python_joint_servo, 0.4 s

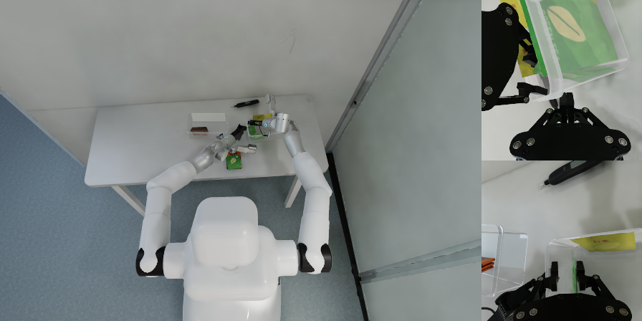R joints 67 16 -58 -40 94 47 -12, 704 -97 66, 53 45 -72, 11 -88 -47, 23. L joints -70 7 100 -46 5 7 -4, 692 -58 43, 75 -51 -42, -35 23 -91, 0. Camera -126 -22 1251, 46 -1 -89, -2 -100 0
right.servo_j([1.168, 0.272, -1.012, -0.706, 1.632, 0.827, -0.213])
right.gripper.move(0.023)
left.servo_j([-1.218, 0.125, 1.738, -0.797, 0.092, 0.125, -0.071])
left.gripper.move(0.000)

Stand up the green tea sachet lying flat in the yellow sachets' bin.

right.servo_j([1.168, 0.275, -1.011, -0.706, 1.630, 0.826, -0.218])
right.gripper.move(0.022)
left.servo_j([-1.218, 0.126, 1.738, -0.796, 0.092, 0.125, -0.071])
